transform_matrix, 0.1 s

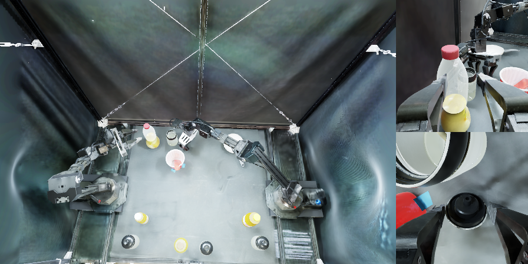R 287 78 31, -16 32 -94, 81 -50 -31, 55. L 257 304 214, 49 -87 -6, -87 -49 2, 41. Camera -221 8 1250, 44 -1 -90, 3 -100 2
right matrix: 0.565 0.810 -0.158 0.287 0.806 -0.500 0.316 0.078 0.176 -0.306 -0.936 0.031; gripper: 0.055
left matrix: 0.044 -0.873 0.486 0.257 -0.047 -0.488 -0.872 0.304 0.998 0.016 -0.063 0.214; gripper: 0.041

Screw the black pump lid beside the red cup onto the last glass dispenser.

right matrix: 0.578 0.799 -0.163 0.286 0.797 -0.511 0.321 0.070 0.174 -0.316 -0.933 0.054; gripper: 0.034
left matrix: 0.097 -0.843 0.529 0.234 -0.034 -0.534 -0.845 0.281 0.995 0.064 -0.081 0.221; gripper: 0.040
